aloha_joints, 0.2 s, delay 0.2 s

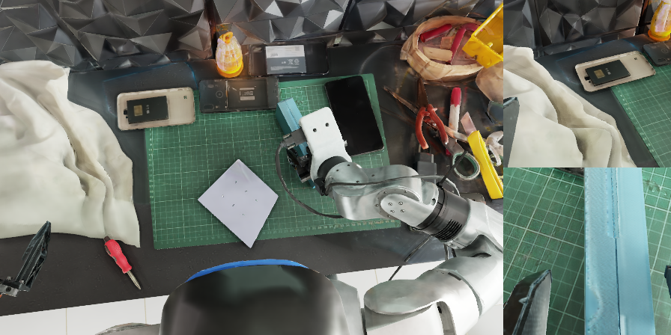R joints -27 -59 32 -39 97 39 -55, 269 -106 62, 66 22 -71, 31 -95 -1, 52. L joints 15 46 93 -44 -36 80 -79, 164 286 226, 89 -34 -29, -35 -94 2, 82. Camera 95 3 685, 22 -3 -98, -11 -99 0
[0.264, 0.800, 1.617, -0.771, -0.634, 1.403, -1.378, 1.00, -0.471, -1.037, 0.566, -0.689, 1.695, 0.679, -0.952, 0.63]

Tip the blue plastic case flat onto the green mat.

[0.264, 0.800, 1.617, -0.771, -0.634, 1.403, -1.378, 1.00, -0.462, -1.017, 0.586, -0.663, 1.653, 0.678, -0.931, 0.00]
